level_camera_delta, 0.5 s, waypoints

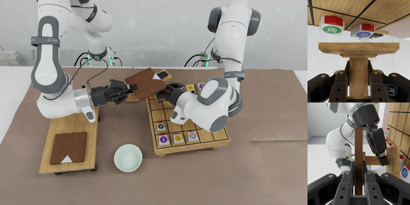R -69 602 505, 96 -2 28, 1 100 1, 13. L 41 673 578, -52 37 77, -83 0 -56, 27. Camera 873, 1 81 59, 100 -2 0

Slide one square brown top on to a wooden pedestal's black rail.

R510502508500500500487 L501499500500500500473
